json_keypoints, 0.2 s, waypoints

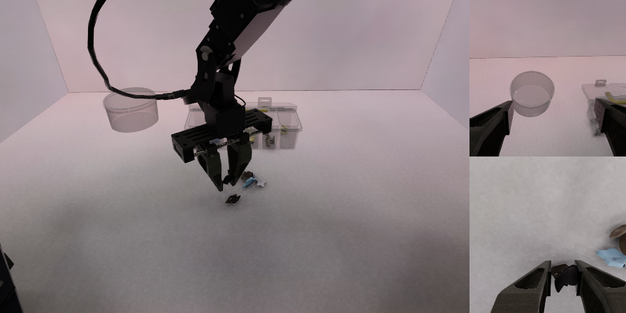R 246 29 40, -1 -2 -100, 54 -84 1, 18. L 270 268 335, 90 -12 -42, -9 -99 10, 69. Camera -101 11 337, 81 1 -59, 1 -100 -1
{"right": {"points": [246.6, 31.0, 159.9, 235.7, 44.9, 39.7, 256.0, 13.2, 40.1]}, "left": {"points": [162.2, 282.6, 386.1, 266.1, 224.1, 339.7, 274.0, 312.1, 331.2]}}

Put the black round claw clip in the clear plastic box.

{"right": {"points": [246.7, 31.1, 200.8, 238.9, 44.1, 80.8, 255.5, 18.3, 80.9]}, "left": {"points": [162.2, 282.6, 386.0, 266.1, 224.1, 339.6, 274.0, 312.2, 331.3]}}
